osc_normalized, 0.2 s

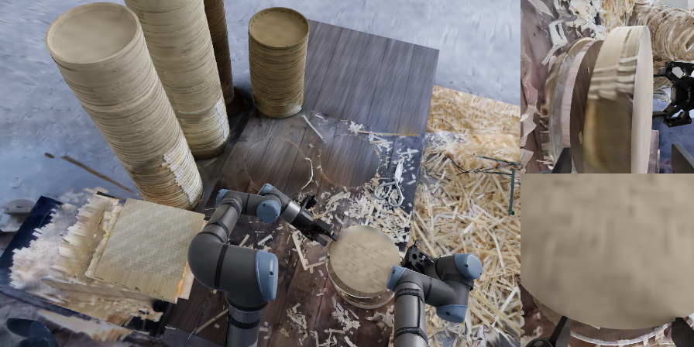R 544 -285 114, 6 42 -91, 99 -15 0, 88. L 585 -38 116, -17 -93 -34, -6 -33 94, 88. Camera -38 14 1502, 50 18 -85, 35 -94 0

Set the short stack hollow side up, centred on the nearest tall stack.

[0.000, 0.000, 0.000, 0.000, 0.000, 0.000, -1.00, -0.011, -0.065, -0.006, -0.037, 0.007, -0.001, -1.00]
